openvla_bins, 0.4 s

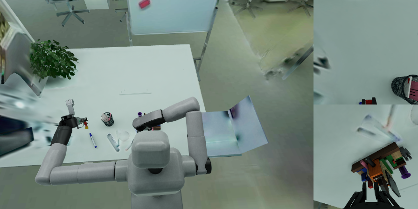R -65 171 1281, 13 18 98, -85 -49 20, 15. L -547 124 1303, -7 9 99, 94 -33 10, 14. Camera 1345, 0 -52 -86

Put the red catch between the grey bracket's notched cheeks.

128 128 128 128 129 130 58 198 113 116 145 168 197 0
